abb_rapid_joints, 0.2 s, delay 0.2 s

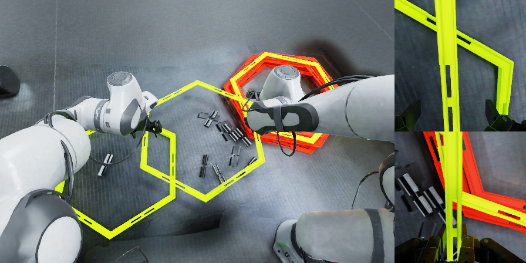R joints -27 -1 23 -149 1 147 11, 438 -344 107, 0 0 -100, -30 -95 0, 24. L joints 8 27 -30 -112 17 132 -13, 574 106 104, -3 0 -100, -32 -95 0, 88. Camera 122 43 925, 43 -16 -89, -35 -94 0
T_ROB_R: MoveAbsJ [-27.4,-1.4,22.7,-148.8,1.3,147.3,10.9], vmax, fine, tool0;
T_ROB_R: g_MoveTo 23.8;
T_ROB_L: MoveAbsJ [8.2,27.0,-29.7,-111.7,17.4,132.3,-12.9], vmax, fine, tool0;
T_ROB_L: g_MoveTo 88.0;

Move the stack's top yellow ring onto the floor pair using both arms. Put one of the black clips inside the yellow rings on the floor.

T_ROB_R: g_MoveTo 0.0;
T_ROB_L: MoveAbsJ [7.6,27.6,-28.9,-111.8,18.4,134.5,-14.8], vmax, fine, tool0;
T_ROB_L: g_MoveTo 88.1;
